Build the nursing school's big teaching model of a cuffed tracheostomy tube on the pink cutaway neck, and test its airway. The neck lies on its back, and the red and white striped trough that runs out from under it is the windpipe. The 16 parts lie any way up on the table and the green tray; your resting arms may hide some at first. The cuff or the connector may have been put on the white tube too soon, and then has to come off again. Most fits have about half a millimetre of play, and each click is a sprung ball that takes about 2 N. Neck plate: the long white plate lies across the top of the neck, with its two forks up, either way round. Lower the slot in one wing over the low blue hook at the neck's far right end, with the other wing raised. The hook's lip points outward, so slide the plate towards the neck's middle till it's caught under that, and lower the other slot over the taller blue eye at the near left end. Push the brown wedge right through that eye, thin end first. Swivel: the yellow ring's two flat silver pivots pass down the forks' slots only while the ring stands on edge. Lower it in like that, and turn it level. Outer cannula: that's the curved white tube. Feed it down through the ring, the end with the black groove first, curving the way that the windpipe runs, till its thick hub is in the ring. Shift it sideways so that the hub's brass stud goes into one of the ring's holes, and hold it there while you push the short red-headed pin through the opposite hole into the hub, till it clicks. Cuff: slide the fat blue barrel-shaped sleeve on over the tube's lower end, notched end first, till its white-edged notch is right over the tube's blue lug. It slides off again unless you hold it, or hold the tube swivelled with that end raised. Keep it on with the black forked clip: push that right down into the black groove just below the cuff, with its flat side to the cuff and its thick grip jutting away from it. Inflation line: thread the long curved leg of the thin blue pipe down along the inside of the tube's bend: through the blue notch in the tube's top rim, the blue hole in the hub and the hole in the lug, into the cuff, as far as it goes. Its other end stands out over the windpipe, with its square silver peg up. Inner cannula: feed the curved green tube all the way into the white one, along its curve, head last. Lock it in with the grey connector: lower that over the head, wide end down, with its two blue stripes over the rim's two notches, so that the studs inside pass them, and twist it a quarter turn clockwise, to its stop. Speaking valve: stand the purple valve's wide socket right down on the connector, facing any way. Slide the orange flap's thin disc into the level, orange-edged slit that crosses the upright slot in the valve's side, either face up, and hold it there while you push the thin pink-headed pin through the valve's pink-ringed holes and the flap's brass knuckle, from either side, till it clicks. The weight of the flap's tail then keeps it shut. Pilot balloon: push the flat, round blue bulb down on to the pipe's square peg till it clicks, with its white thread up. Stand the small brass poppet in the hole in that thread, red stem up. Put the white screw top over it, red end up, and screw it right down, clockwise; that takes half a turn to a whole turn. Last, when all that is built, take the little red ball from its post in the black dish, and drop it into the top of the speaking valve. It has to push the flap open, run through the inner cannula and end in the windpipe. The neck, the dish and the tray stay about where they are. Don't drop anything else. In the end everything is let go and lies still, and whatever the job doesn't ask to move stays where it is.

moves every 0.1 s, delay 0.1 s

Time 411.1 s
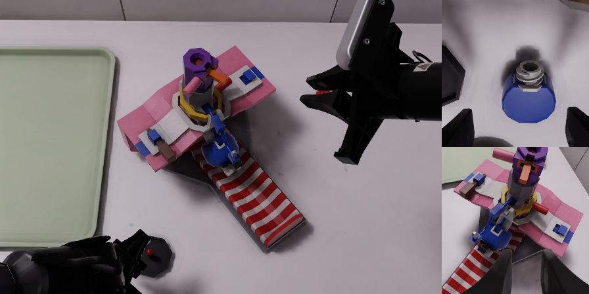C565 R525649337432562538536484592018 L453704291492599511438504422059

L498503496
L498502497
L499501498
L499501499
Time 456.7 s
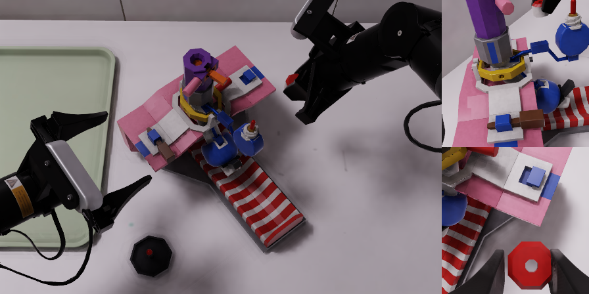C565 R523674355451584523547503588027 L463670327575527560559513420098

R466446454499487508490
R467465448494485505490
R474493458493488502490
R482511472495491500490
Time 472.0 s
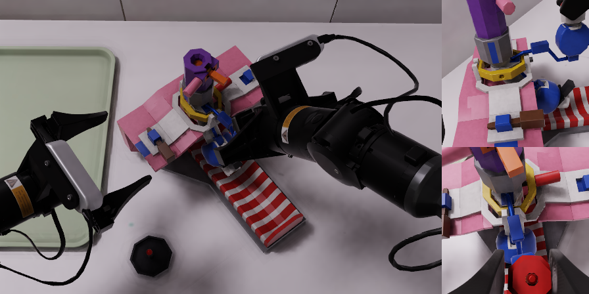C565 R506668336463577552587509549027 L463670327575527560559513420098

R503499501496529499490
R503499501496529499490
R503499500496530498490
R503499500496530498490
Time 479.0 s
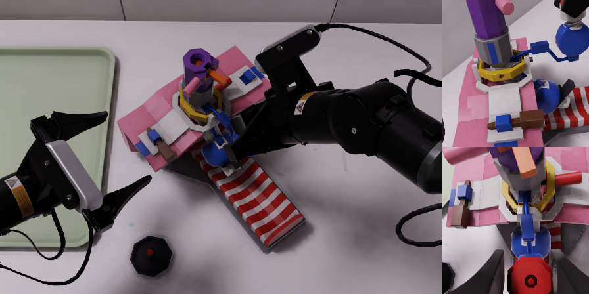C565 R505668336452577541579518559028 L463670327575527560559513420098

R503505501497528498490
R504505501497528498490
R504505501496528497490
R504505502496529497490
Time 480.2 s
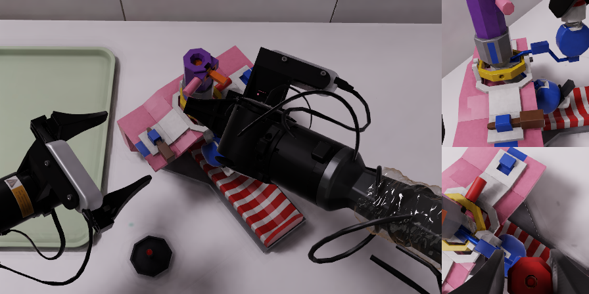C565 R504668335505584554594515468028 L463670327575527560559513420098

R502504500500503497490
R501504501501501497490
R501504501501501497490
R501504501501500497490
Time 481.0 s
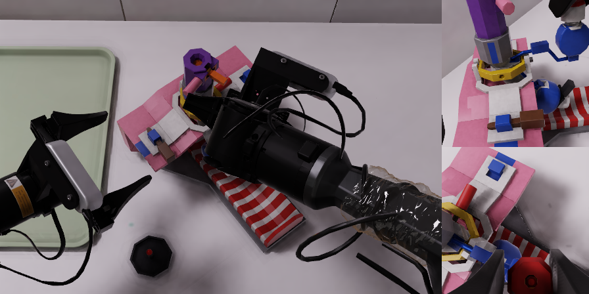C565 R504668336510584554592513464028 L463670327575527560559513420098

R499502499
R499502499
R500502499
R500502499
R500502499
R500502499
R500502499
R500502499
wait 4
R501499500500500500518
R501497501500501499518
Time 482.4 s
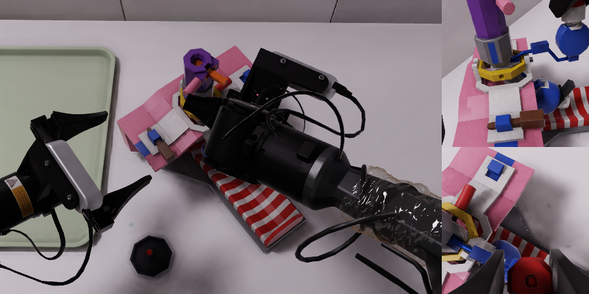C565 R505668336510584554592512464030 L463670327575527560559513420098

R500496501502482500512
R498491502505463503500
R495487504508449504500
R494483506510445505500
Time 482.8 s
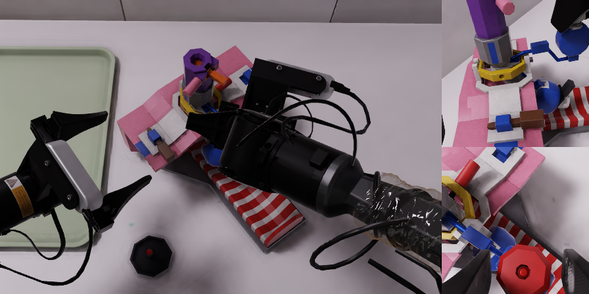C565 R505672334499584554598510486045 L463670327575527560559513420098

R494482505512444504500
R494483504511450503500
R495482505511462504500
R497483504511466504500
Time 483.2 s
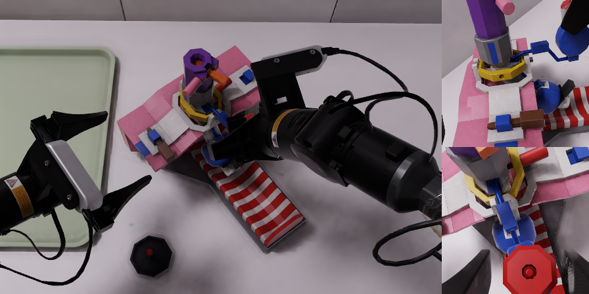C565 R506672335466582546590514542045 L463670327575527560559513420098

R499483504510473504500
R499484503511468503500
R499483504510474504500
R499485502511465504500
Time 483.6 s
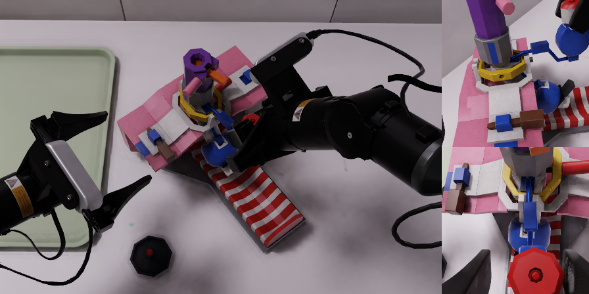C565 R506671335449578536570513571045 L463670327575527560559513420098

R499487500511457504500
R499486501510466503500
R499484501508480503500
R499485503505493503500
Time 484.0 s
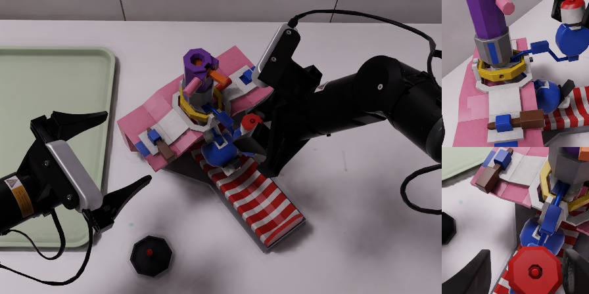C565 R507672336436575518538510592045 L463670327575527560559513420098

R500486505504498502500
R500486505504499502500
R501486505504499502500
R502488503503499502500
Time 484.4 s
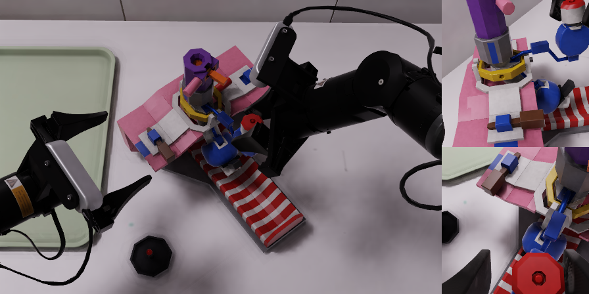C565 R506671336435574517535509593045 L463670327575527560559513420098

R501491502
R500493501
R500496500
hold
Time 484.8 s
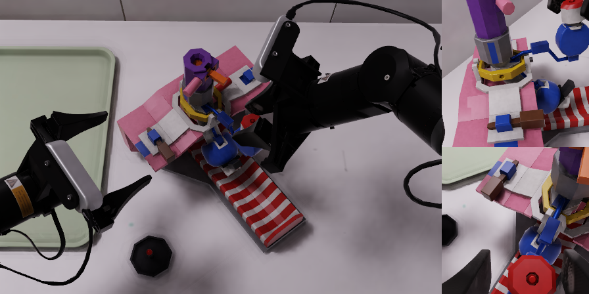C565 R506669337434573518534508594045 L463670327575527560559513420098

hold
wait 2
R500501499501501499500
R500502499
R500502499501502499472
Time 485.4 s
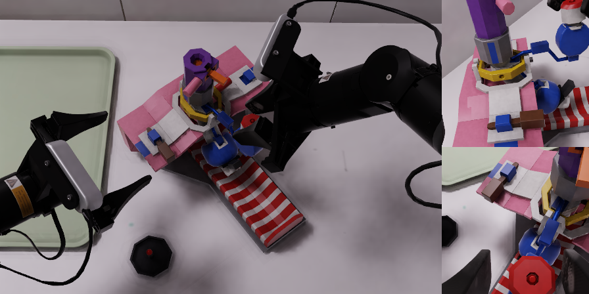C565 R506668337433572519534507594045 L463670327575527560559513420098

R501504499501501499472
R500505499500501499486
R500505499500501499491
R500505499500501499491
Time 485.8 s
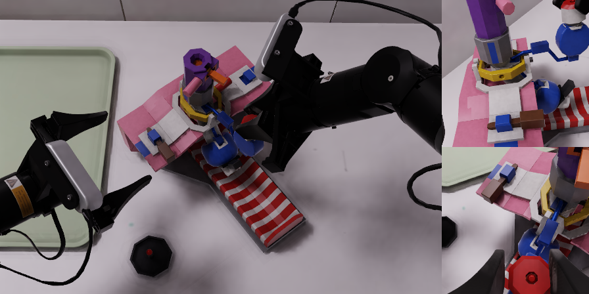C565 R507667337433572519534506594027 L463670327575527560559513420098

R500504499500501499491
R500504499
R500504499
R500504499
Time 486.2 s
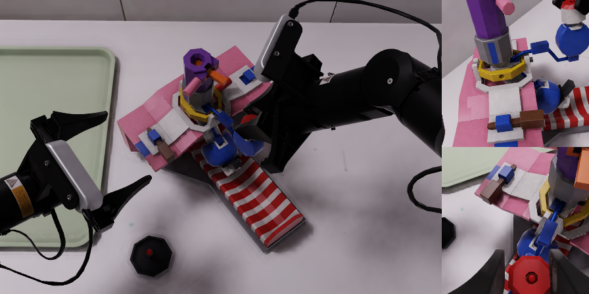C565 R506667337434572521535506593027 L463670327575527560559513420098

R500504499
R501504499
R500503499
R500503499
R500503499
R501502499500501499490
R501500499500502500490
R501500500500511502490
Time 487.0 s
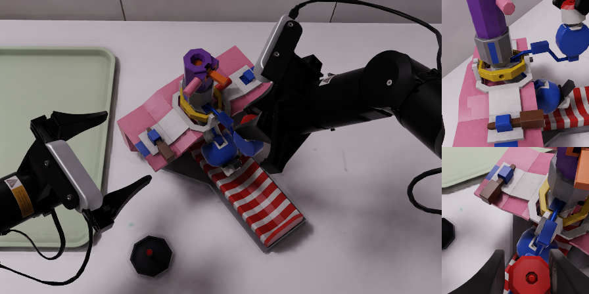C565 R506667337434572522536505593027 L463670327575527560559513420098

R501500500499519504490
R501500501499525505490
R502501502498528504490
R502501503498529502490
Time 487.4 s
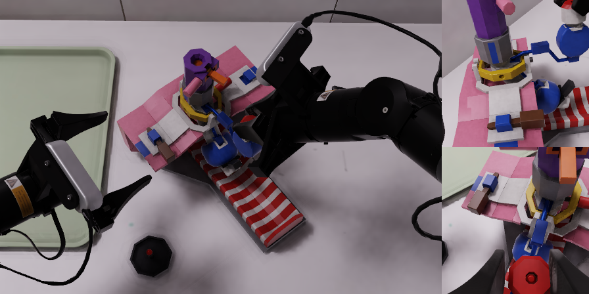C565 R506667336437570535554507584027 L463670327575527560559513420098

R502501503497530501490
R503502502496527500490
R503502503497522500490
R503503503496523500490
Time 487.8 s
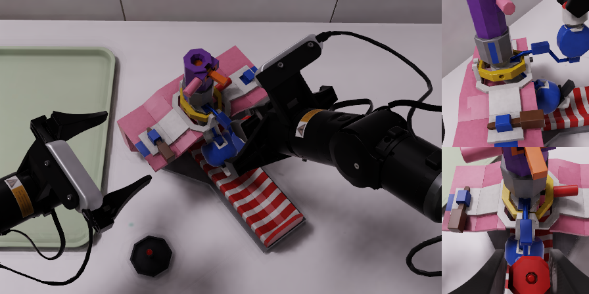C565 R506667335451571551577508563027 L463670327575527560559513420098

R503503503496526499490
R504503503495530499490
R507503504495533498490
R508503505496533497490
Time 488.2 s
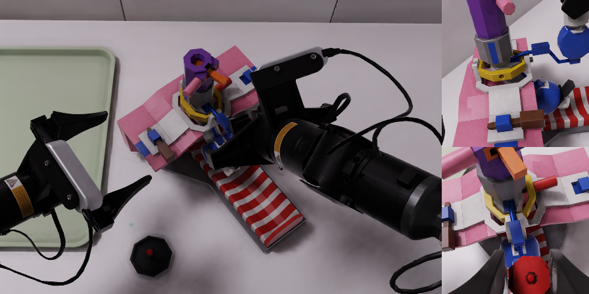C565 R504667334466573560591510540027 L463670327575527560559513420098

R508503505496534497490
R507503505496534498490
R507503504496533498490
R506503503496533498490
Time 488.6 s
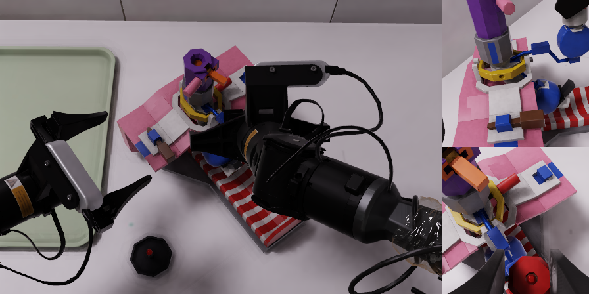C565 R504667335491575565600507506027 L463670327575527560559513420098

R505503501495533499490
R504503500495532499490
R502503499496522500490
R500503498497512501490
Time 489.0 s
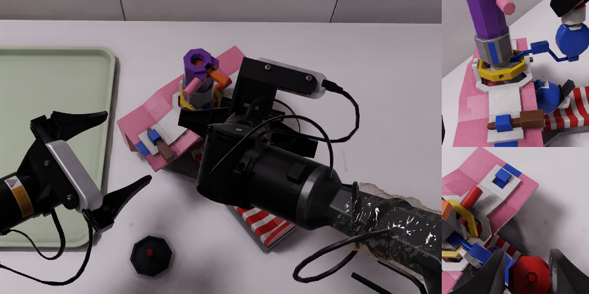C565 R505667335515577562596504472027 L463670327575527560559513420098

R499502498498505502490
R499502498498503501490
R498502499498503501490
R498502499498502502490
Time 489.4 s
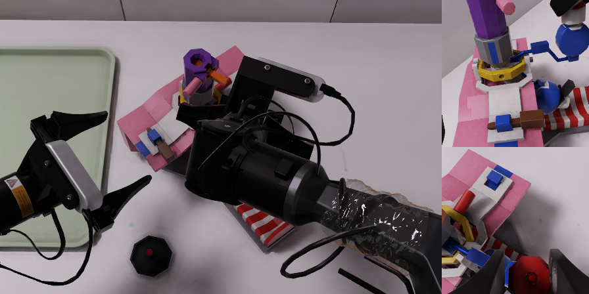C565 R504667335518577561594504467027 L463670327575527560559513420098

R499502499
R500502499
hold
R501499500500501500519
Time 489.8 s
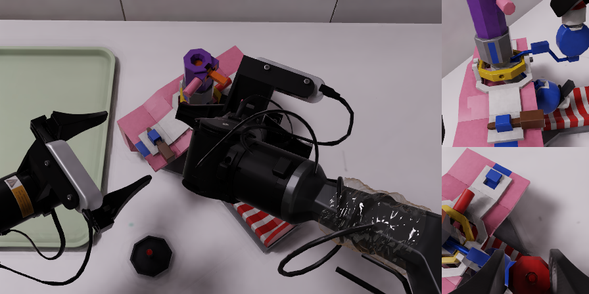C565 R504667335519578560594504466027 L463670327575527560559513420098

R502497501500501500519
R501497502502481501512
R499492505505460504500
R496490506506447505500
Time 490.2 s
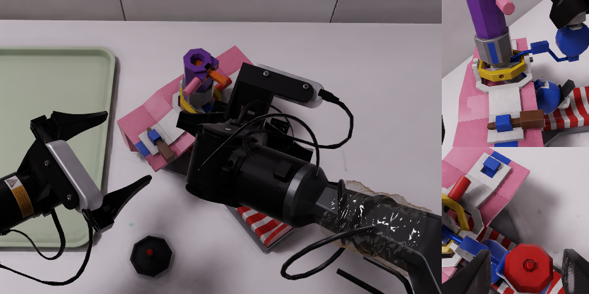C565 R505670333513580559597503474045 L463670327575527560559513420098

R495486507508443506500
R494487505507446504500
R495487504508462503500
R496488502507468503500
